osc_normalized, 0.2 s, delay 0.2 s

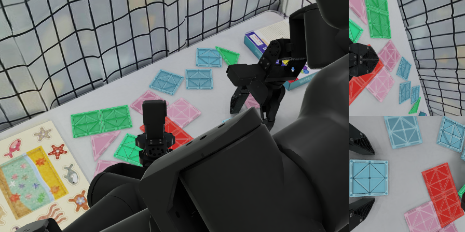R 364 -140 11, 7 34 -94, 98 -18 1, 87. L 465 52 46, 77 -44 -47, -50 -87 0, 0. Camera -108 381 872, 53 -36 -77, -56 -83 0

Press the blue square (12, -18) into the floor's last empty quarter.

[0.001, -0.001, 0.000, 0.002, -0.005, -0.010, -0.22, 0.000, 0.000, 0.000, 0.000, 0.000, 0.000, 1.00]
